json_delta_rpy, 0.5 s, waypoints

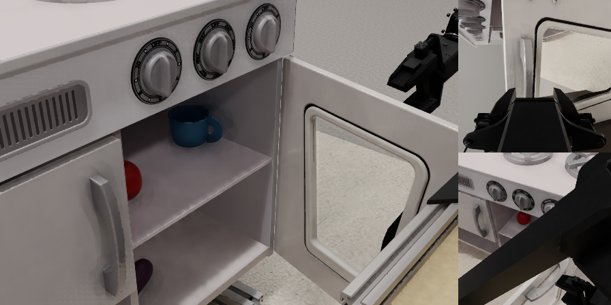R 196 -115 254, 19 92 -35, -4 -35 -94, 45. Camera -29 448 510, 56 -66 -49, -76 -65 0

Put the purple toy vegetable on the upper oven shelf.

{"arm": {"position": {"x": 54.5, "y": 23.9, "z": 58.4}, "rotation": {"roll": -5.0, "pitch": -16.2, "yaw": -0.1}, "grip": 0.81}}
